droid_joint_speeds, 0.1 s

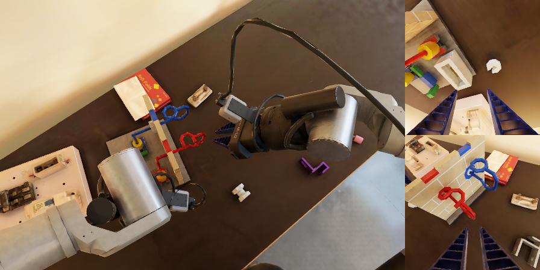R joints 79 -120 -94 -125 -115 36 -92, 405 -148 145, 45 59 -68, 73 -68 -11, 21. L joints -126 52 -94 -111 -74 -80 -57, 344 91 97, 15 14 -98, -89 45 -7, 51. Camera 191 -20 810, 32 -14 -94, -39 -92 0

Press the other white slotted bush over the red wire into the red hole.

[0.00, 0.00, 0.00, 0.00, 0.00, 0.00, 0.00, 0.79, 0.51, 0.62, 0.17, -0.48, 0.03, 0.34, 1.81, 0.49]
